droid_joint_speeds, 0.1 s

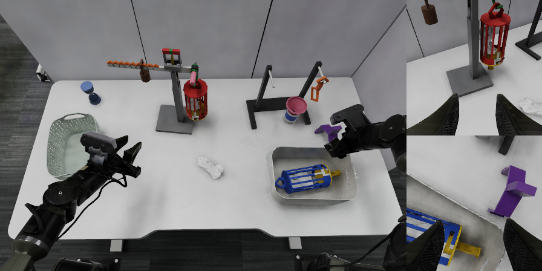R joints -20 86 -61 17 51 -60, 332 -370 167, 37 12 -92, 50 -86 9, 55. L joints -8 57 -30 -74 18 86, 295 192 244, 78 -42 -46, -47 -88 0, 33. Camera -1 11 857, 46 0 -89, -1 -100 0

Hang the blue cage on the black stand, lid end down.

[0.22, -0.03, 0.07, -0.20, 0.12, -0.32, 0.38, 0.00, 0.00, 0.00, 0.00, 0.00, 0.00, 0.66]
